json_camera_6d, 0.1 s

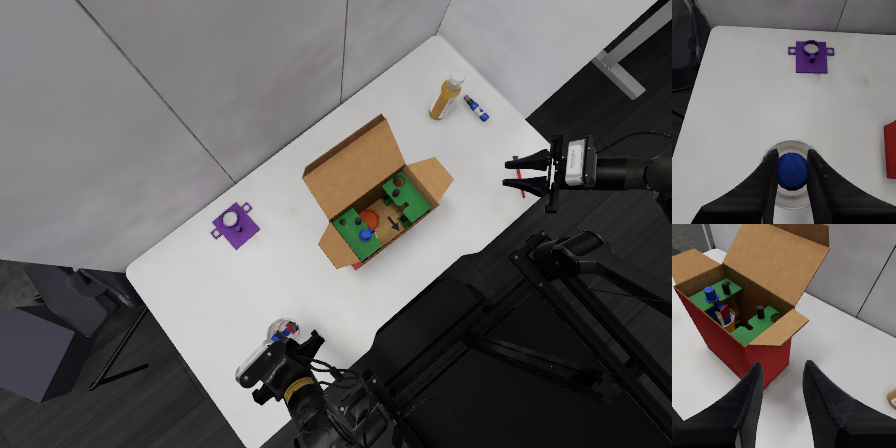R 340 -98 652, -86 -8 50, 19 -97 17, 29. L -110 219 621, -44 -27 86, 71 -69 14, 19. Camera 948, 1 -20 -98
{"right": {"position": [0.340, -0.098, 0.652], "rotation": [-0.473, -0.243, -0.847, 0.189, -0.967, 0.172], "gripper": 0.029}, "left": {"position": [-0.110, 0.219, 0.621], "rotation": [-0.552, -0.671, -0.495, 0.711, -0.689, 0.141], "gripper": 0.019}}

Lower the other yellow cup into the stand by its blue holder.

{"right": {"position": [0.338, -0.097, 0.654], "rotation": [-0.474, -0.248, -0.844, 0.176, -0.967, 0.185], "gripper": 0.028}, "left": {"position": [-0.099, 0.190, 0.593], "rotation": [-0.472, -0.716, -0.514, 0.782, -0.610, 0.131], "gripper": 0.000}}
